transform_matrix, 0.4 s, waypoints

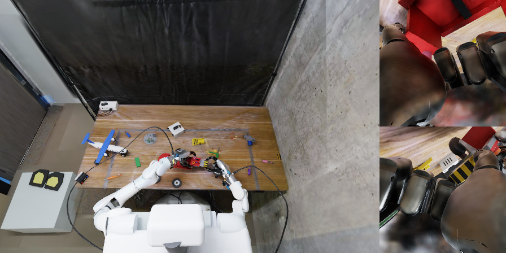R 424 -174 110, 25 86 -44, -96 28 1, 41, tips -30 -136 240, -29 -190 242, -7 -144 142, 13 -146 138, 32 -150 128. L 448 -78 100, -13 -50 -86, 97 -25 0, 57, tips -39 136 234, -41 207 235, -12 152 144, 5 158 133, 24 162 123. Camera -106 -29 1373, 55 -2 -83, -2 -100 2
right matrix: -0.134 -0.959 0.251 0.424 -0.419 0.284 0.862 -0.174 -0.898 0.011 -0.440 0.110; gripper: 0.041; thumb: -0.030 -0.136 0.240; index: -0.029 -0.190 0.242; middle: -0.007 -0.144 0.142; ring: 0.013 -0.146 0.138; little: 0.032 -0.150 0.128
left matrix: 0.214 0.968 -0.129 0.448 0.829 -0.250 -0.500 -0.078 -0.516 0.000 -0.856 0.100; gripper: 0.057; thumb: -0.039 0.136 0.234; index: -0.041 0.207 0.235; middle: -0.012 0.152 0.144; ring: 0.005 0.158 0.133; little: 0.024 0.162 0.123

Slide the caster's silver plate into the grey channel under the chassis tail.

right matrix: -0.137 -0.957 0.257 0.422 -0.420 0.291 0.860 -0.177 -0.897 0.011 -0.441 0.111; gripper: 0.000; index: -0.029 -0.189 0.242
left matrix: 0.220 0.966 -0.133 0.446 0.825 -0.257 -0.504 -0.081 -0.521 0.001 -0.854 0.101; gripper: 0.013; index: -0.040 0.207 0.235
